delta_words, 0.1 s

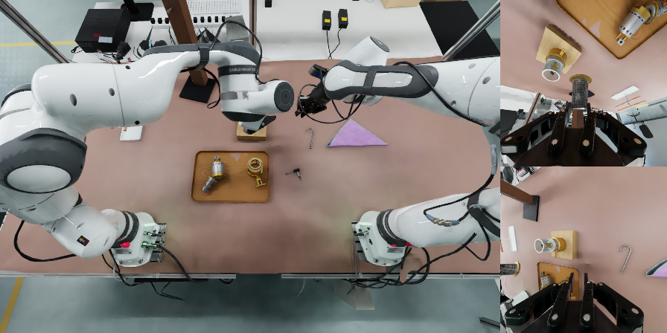R 206 711 504, -40 92 -1, 91 40 1, 23. L -71 644 506, -44 73 52, -80 -5 -60, 35. Camera 935, -1 94 35, 100 1 0

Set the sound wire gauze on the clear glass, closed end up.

R right 0 tipaway 0 close 1 L right 38 down 8 away 41 tipaway 7 cw 3 tipleft 4 close 35
